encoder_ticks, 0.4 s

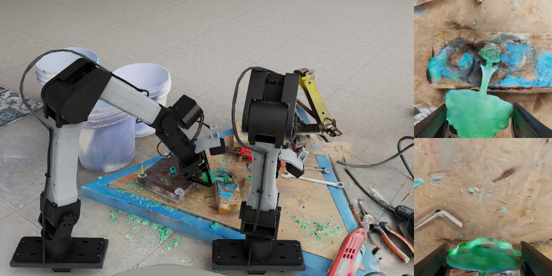R joints -13 83 48 -56 -10 83, 221 -250 54, 3 17 -98, -99 10 -2, 60. L joints -46 104 60 -19 22 31, 236 -109 48, 2 -57 -82, -99 -11 4, 55. Camera -747 -125 835, 83 1 -56, 2 -100 0
1903,2987,2593,1415,1933,2993,60,1521,3228,2734,1832,2297,2404,55

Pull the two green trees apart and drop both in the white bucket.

1956,2939,2608,1391,1938,2962,55,1573,3132,2821,1638,2229,2330,51
